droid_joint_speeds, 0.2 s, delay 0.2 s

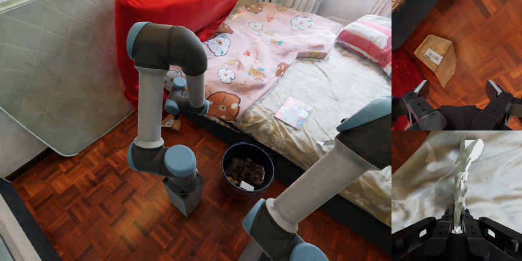R joints -191 -52 88 -125 -90 206, 690 -242 447, -1 0 -100, 59 81 -1, 8. L joints -151 -55 130 -168 -78 68, 312 630 320, -5 20 -98, -63 -76 -12, 85. Camera -194 10 1275, 43 37 -83, 66 -75 1

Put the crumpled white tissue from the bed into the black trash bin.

[0.00, -0.12, -0.09, 0.20, 0.00, 0.00, 1.00, 0.00, 0.00, 0.00, 0.00, 0.00, 0.00, 0.00]
